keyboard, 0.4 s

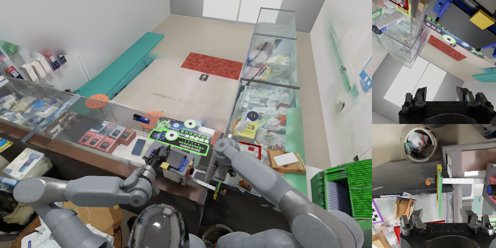R 187 877 472, 11 97 23, -91 0 41, 69. L -100 807 574, 27 33 91, -88 47 9, 55. Camera 1154, 0 74 67, 100 -1 0

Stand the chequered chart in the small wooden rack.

R> d10 f4 w28 i2 j2
